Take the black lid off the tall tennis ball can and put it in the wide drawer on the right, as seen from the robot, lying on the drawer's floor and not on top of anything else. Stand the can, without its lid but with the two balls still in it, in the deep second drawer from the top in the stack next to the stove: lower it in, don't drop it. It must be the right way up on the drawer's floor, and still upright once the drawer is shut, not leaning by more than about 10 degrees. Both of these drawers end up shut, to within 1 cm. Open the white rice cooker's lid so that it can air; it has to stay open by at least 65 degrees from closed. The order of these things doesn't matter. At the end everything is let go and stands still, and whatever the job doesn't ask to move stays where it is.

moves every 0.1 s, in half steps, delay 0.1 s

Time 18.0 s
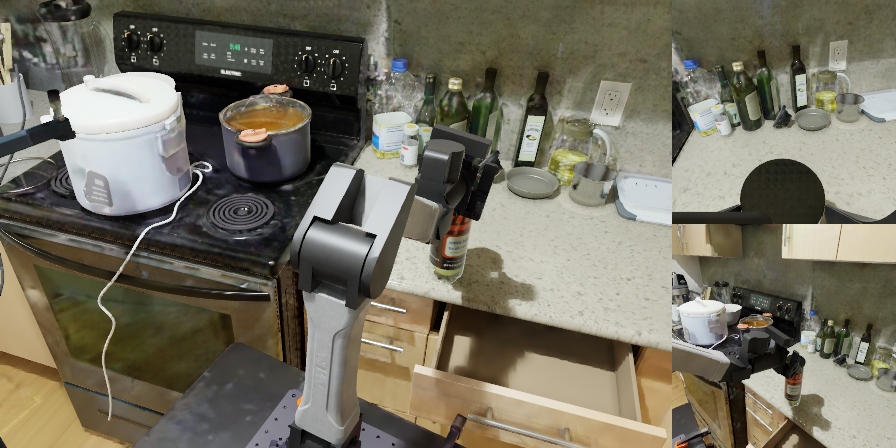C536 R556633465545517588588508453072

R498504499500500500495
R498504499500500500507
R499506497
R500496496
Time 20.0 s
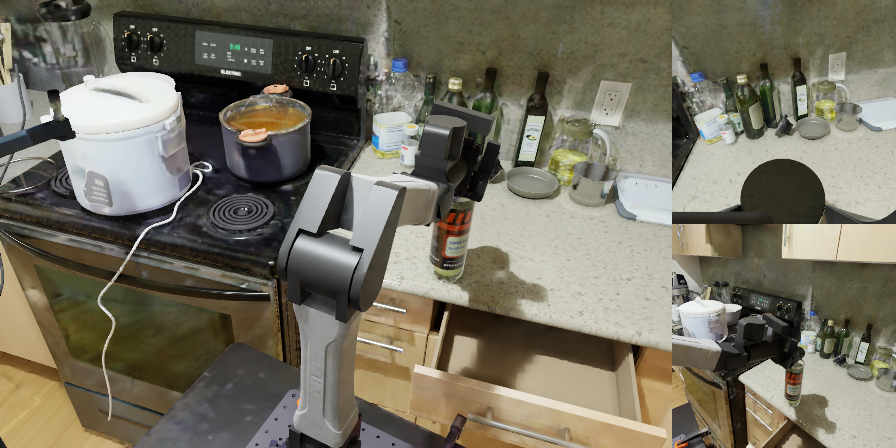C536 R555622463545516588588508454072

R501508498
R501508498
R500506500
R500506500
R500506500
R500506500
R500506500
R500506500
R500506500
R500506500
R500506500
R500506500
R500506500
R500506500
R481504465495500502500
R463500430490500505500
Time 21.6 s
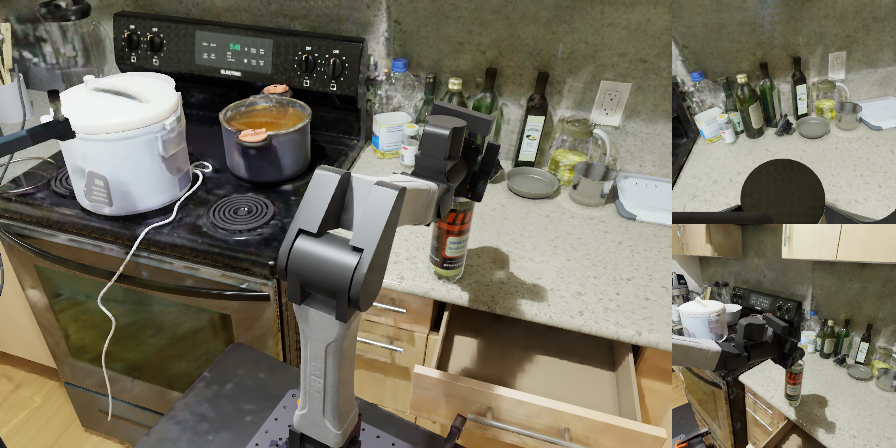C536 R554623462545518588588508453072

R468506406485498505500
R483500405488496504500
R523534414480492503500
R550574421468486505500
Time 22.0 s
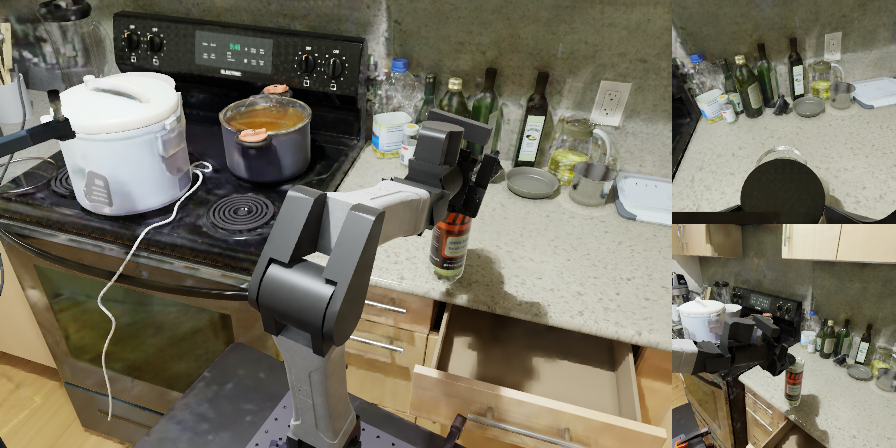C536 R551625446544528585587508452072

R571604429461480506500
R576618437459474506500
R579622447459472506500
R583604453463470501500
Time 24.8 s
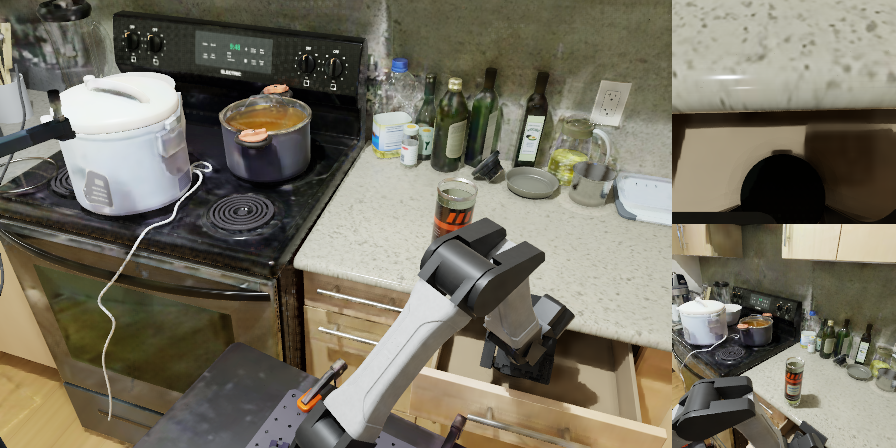C536 R585716427524572565594499467072

R497522501
R499522502
R496520500
R496514500
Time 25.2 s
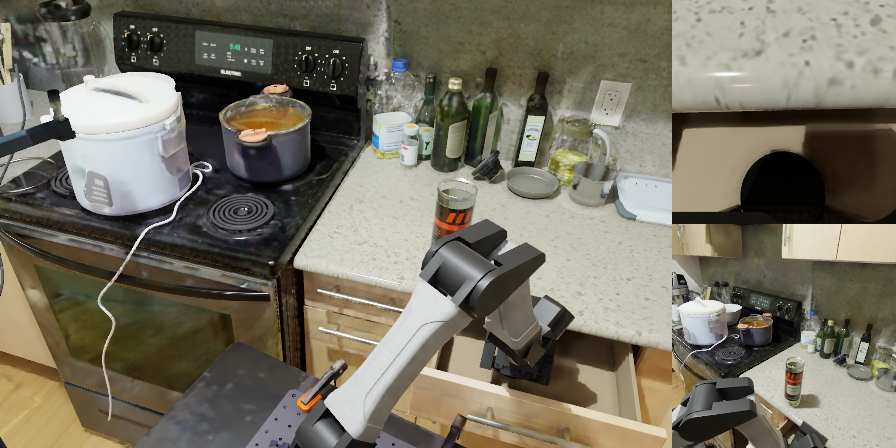C536 R585718427523572565594499467072

R497506501
hold
hold
hold
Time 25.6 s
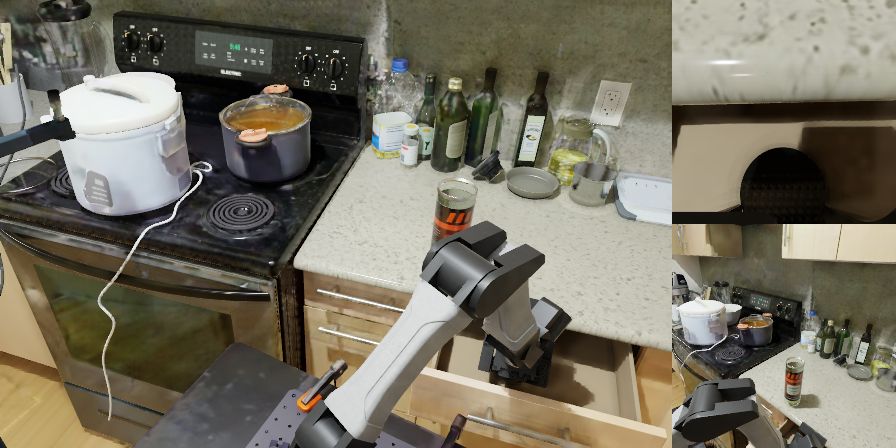C536 R585719427523573564594499467071

R502500501500500500514
hold
hold
R502496501
R502494501
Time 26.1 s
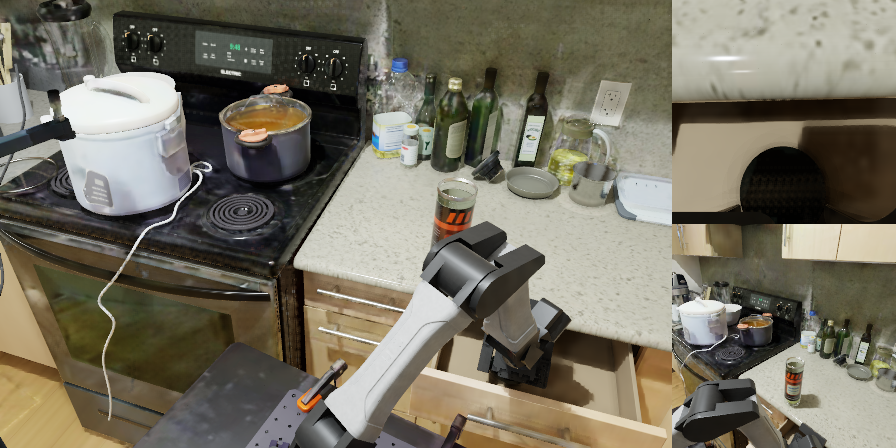C536 R585720427523573564594499467073

R502496501
R500480494498500499500
R498464484
R496436477497500501500
R501406475498502499500
R506368479498506499500
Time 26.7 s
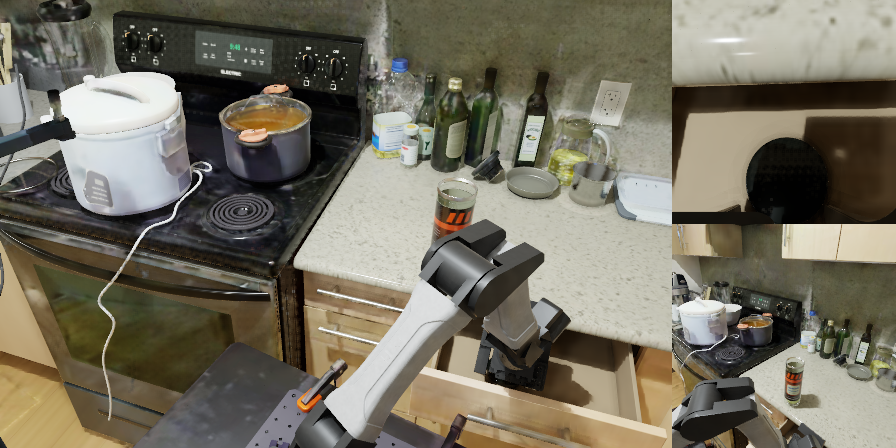C536 R581718425519577561595502468073

R513350477497510501500
R515344472497514503500
R527340476499518502500
R529354469501524503500
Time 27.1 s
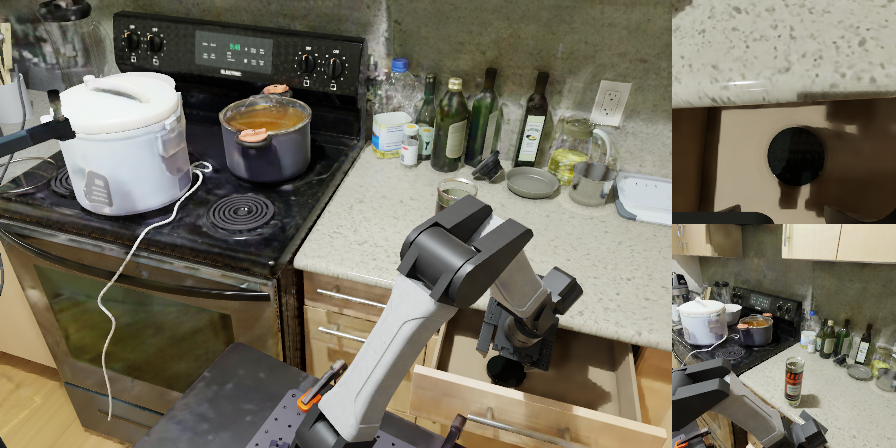C536 R578701420514582555594507466073

R526368461502532505500
R519402441505554521500
R511426427508576535500
R507446415509592544500
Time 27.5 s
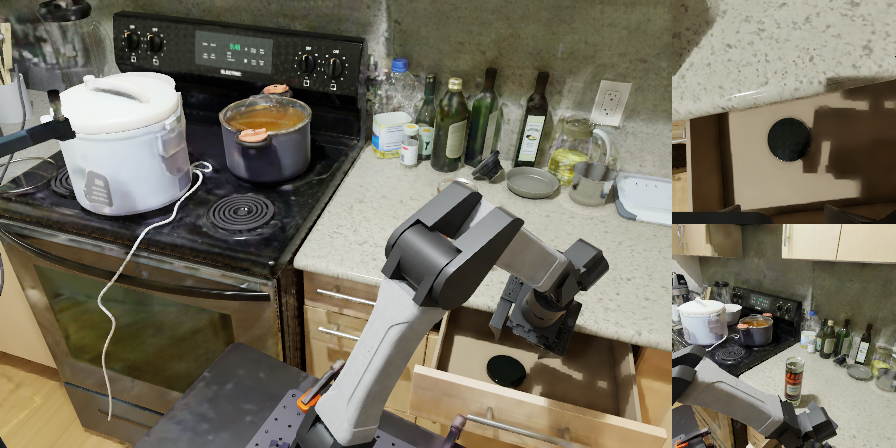C536 R580685413514585551586515451073

R501456410509598549500
R496462412511600549500
R487470411512600552500
R477488416509598553500
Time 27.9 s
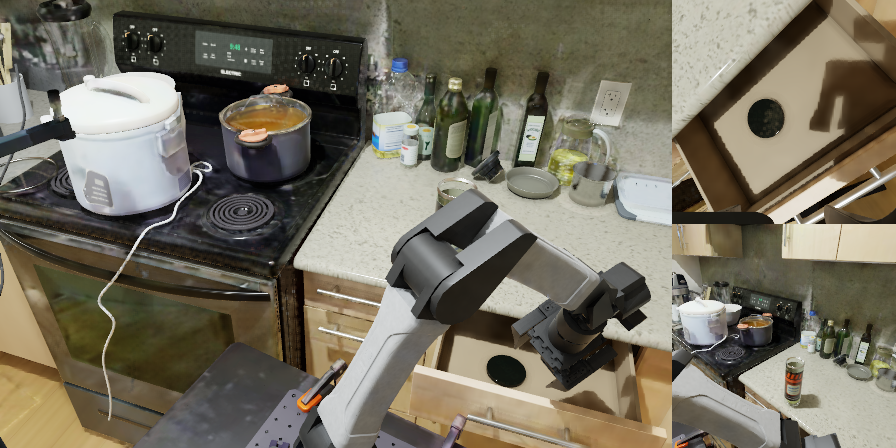C536 R581682398515588544548533418073

R471504424510596551500
R468522438509592549500
R468532445509590544500
R481518467506564528500
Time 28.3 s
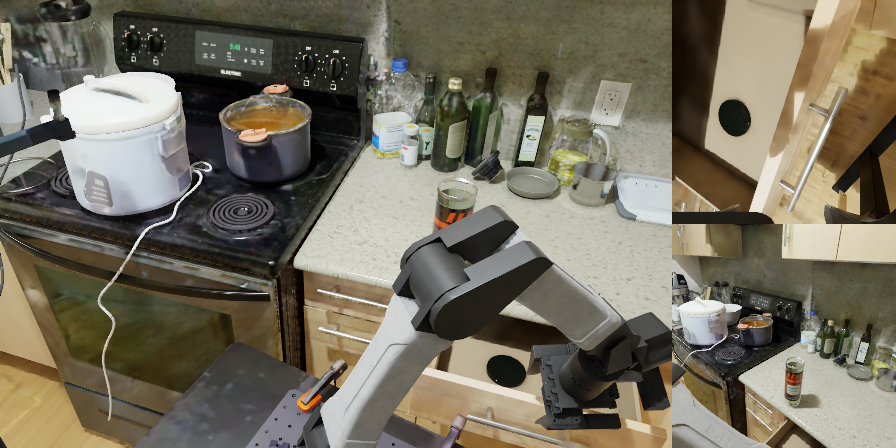C536 R577686386512591539496540408073

R487502484504540517500
R493492495503522508500
R493492495503512503500
R491492495501508503500
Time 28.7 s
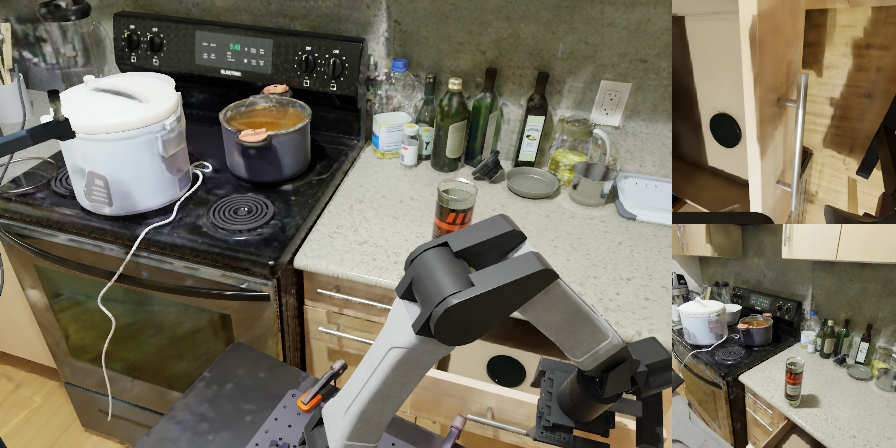C536 R576688383511592538475539412073

R491494495501508503500
R493492495502506501500
R498490495
R503488497
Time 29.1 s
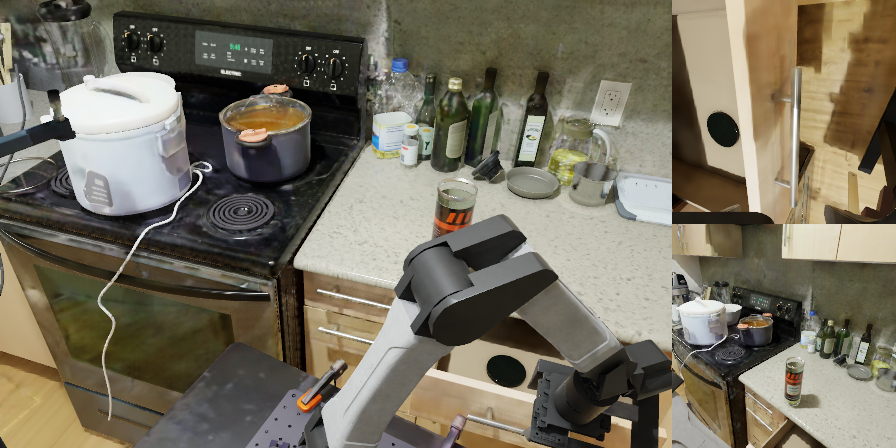C536 R575689383510592538472539412073

R504492500
hold
hold
hold
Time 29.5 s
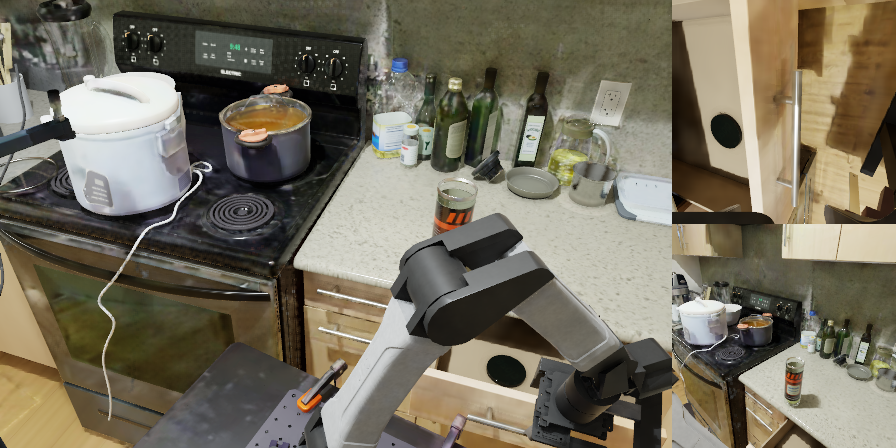C536 R576687382512592538471540413073

R498500499500500500460
R498500499500500500460
R498500499500500500471
R500500500500500500492
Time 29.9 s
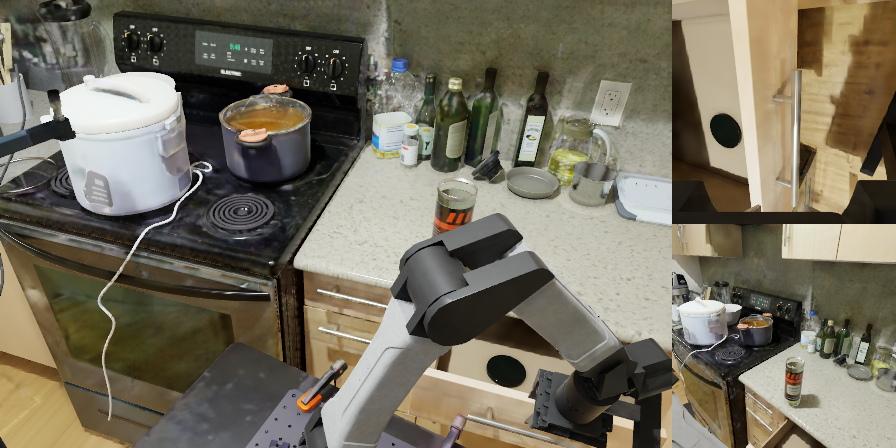C536 R575687382512592538471540413030

R500500500500500500508
hold
hold
hold
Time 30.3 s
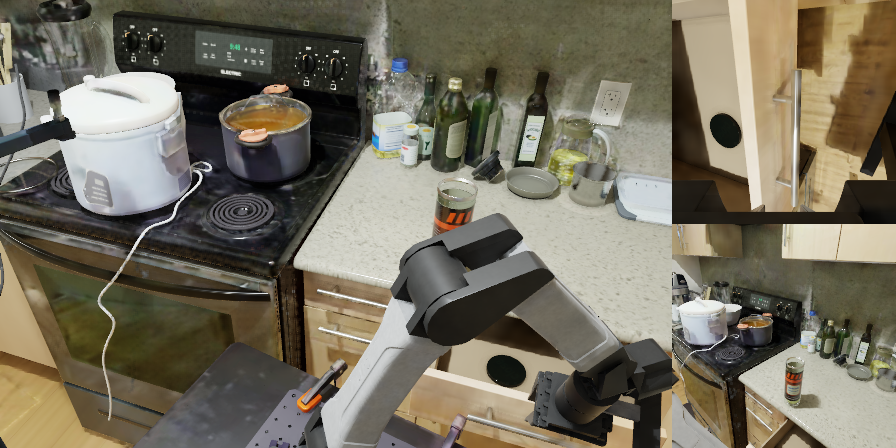C536 R575688382512592538471540413031

hold
R501514503
R502530505
R500546506
R491562507500500506500
R486584509498498510500
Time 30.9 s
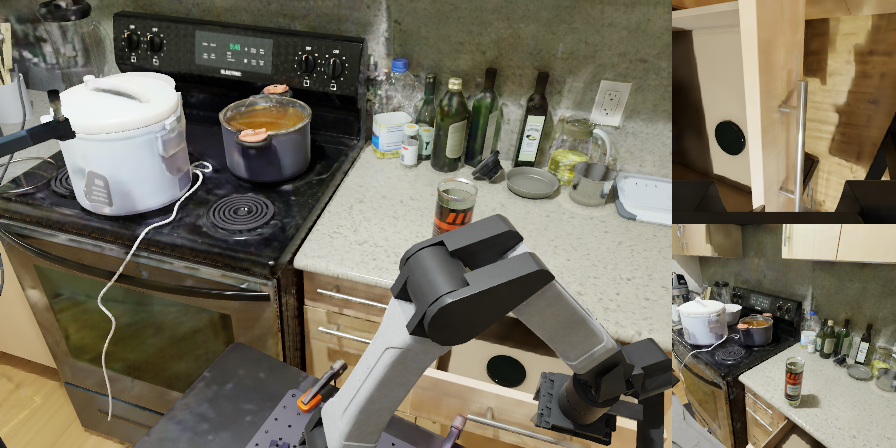C536 R579689383518590539474543413031

R479600511499498514500
R480604514499500514500
R479604515501500513500
R482590530505498510500
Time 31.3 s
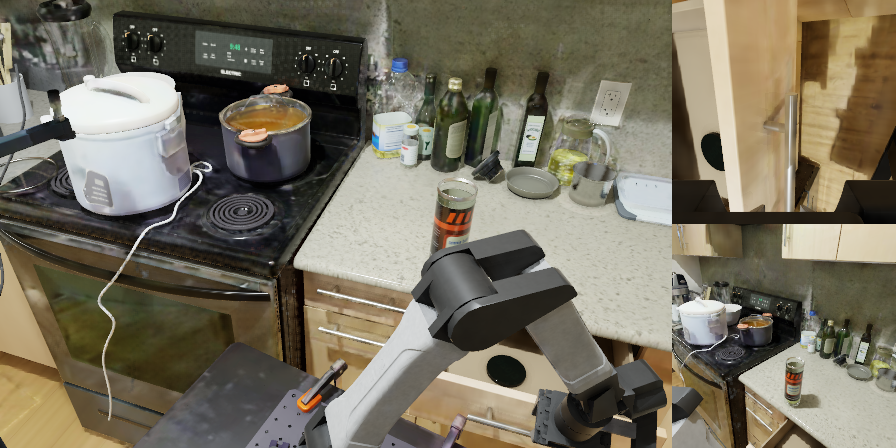C536 R580700384518590539473543414031

R482580540509498510500
R490558565516496508500
R495542580523496507500
R502530593528498505500
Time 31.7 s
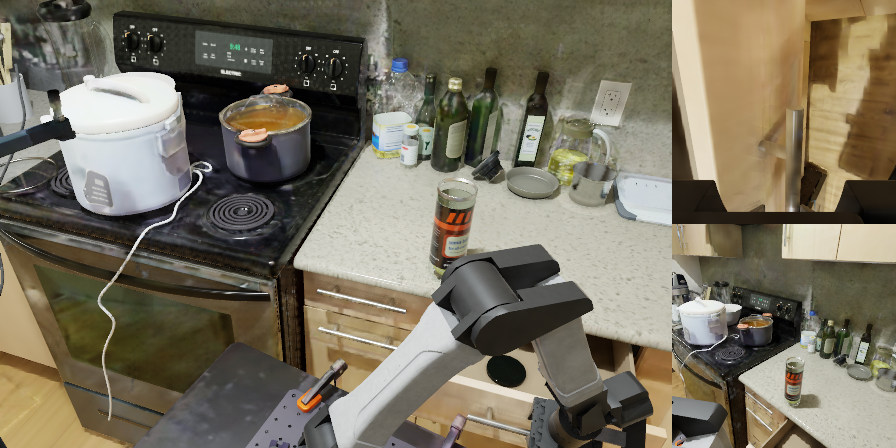C536 R582709389520587544474548417030

R508524611533496502500
R512522618535496503500
R510520618535496503500
R510520613533496504500
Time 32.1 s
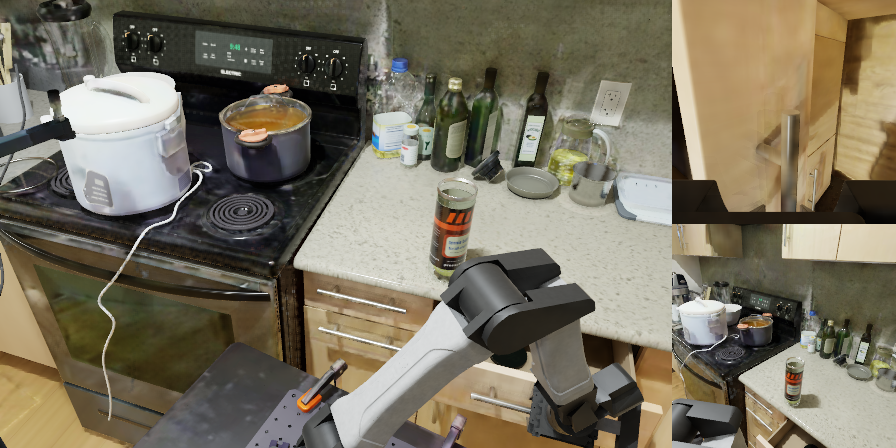C536 R587710402525579557478562424030

R510520611530496505500
R510518613528496505500
R511518614528496505500
R511518609526496504500
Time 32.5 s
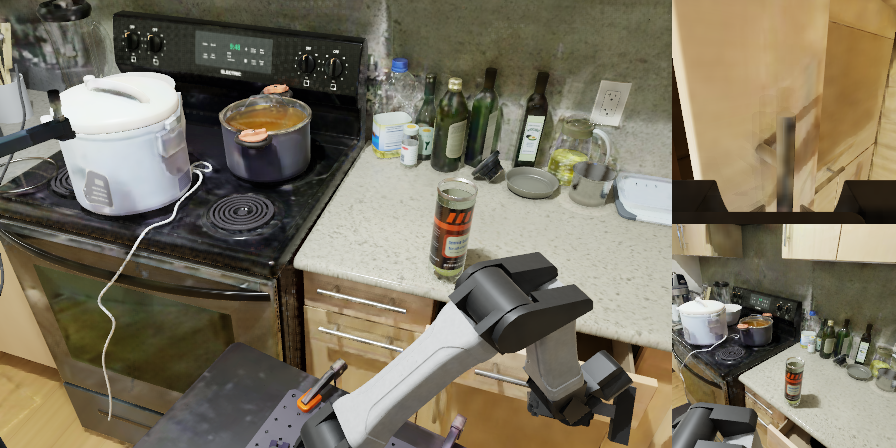C536 R592710416529568568481573435030

R509516604526494506500
R500516577519496507500
R498516570514496508500
R498516566512496507500
